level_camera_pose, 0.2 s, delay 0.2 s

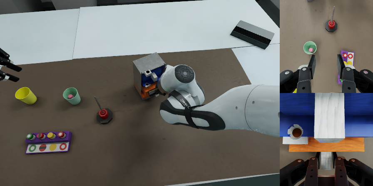R 84 738 446, -20 91 35, 89 2 46, 25. L -421 416 325, 49 87 9, 18 0 -98, 42. Camera 810, 0 86 51, 100 0 0
R521684362480591535589502546025 L395604331549587509518500402042

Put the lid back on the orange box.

R522685361482592534589501546030 L395604331549587509518500402041
